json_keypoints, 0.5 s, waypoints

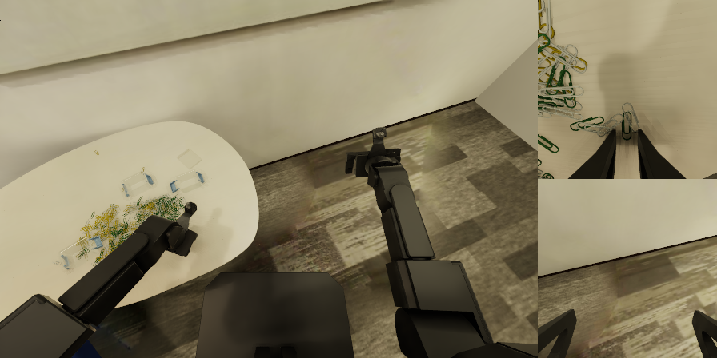R 602 -280 136, 82 -10 -56, -1 -99 16, 99. L 350 279 12, 0 0 -100, -31 -95 0, 18. Base. Camera 220 26 659, 49 0 -87, 0 -100 0
{"right": {"points": [503.3, -267.7, 203.6, 602.9, -221.5, 127.0, 601.2, -338.6, 146.0]}, "left": {"points": [349.8, 279.4, 132.1, 344.4, 260.8, 12.2, 356.3, 296.8, 12.1]}, "base": [0.0, 0.0, 0.000]}

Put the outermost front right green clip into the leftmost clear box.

{"left": {"points": [351.0, 279.4, 129.1, 347.9, 269.6, 9.1, 354.3, 289.0, 9.1]}, "base": [-0.1, 0.0, -0.001]}
